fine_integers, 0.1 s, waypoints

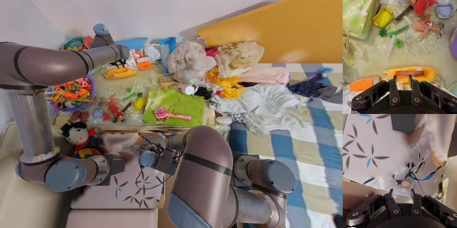R 61 119 458, 1 -2 -100, 98 22 1, 57. L 760 413 606, -1 1 -100, -15 99 1, 39. Camera 73 2 1429, 32 0 -95, 0 -100 0
6143,11923,45813,19484,24373,-146,5717,75966,41298,60612,2301,-31245,-110,3864

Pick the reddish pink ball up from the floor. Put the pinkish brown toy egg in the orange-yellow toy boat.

-2216,6310,47607,16764,25465,-585,5698,68832,37838,66114,-5,-31004,-737,3833
